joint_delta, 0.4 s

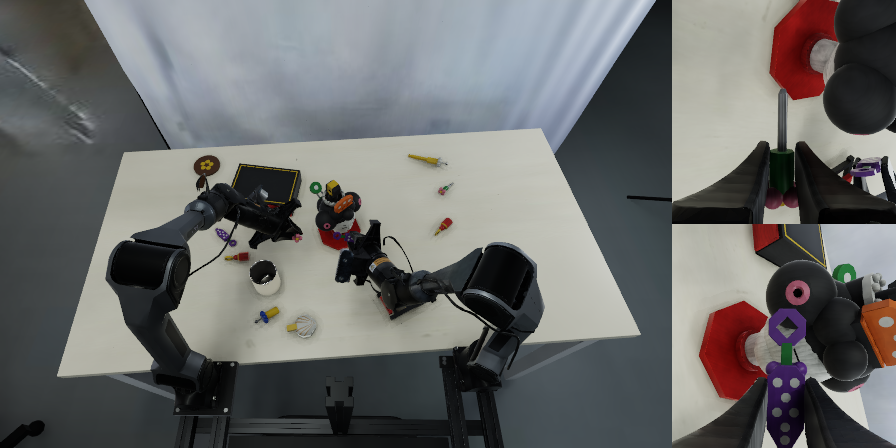R joints 56 99 -28 42 -43 -80, 297 -53 116, 81 35 -47, 56 -24 79, 19. L joints -11 103 -60 -52 51 1, 323 91 120, 10 -60 -79, 33 -73 60, 13. Camera -161 4 934, 53 -2 -85, -5 -100 -1

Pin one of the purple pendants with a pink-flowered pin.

R533587460518383500486 L438478544400479513487
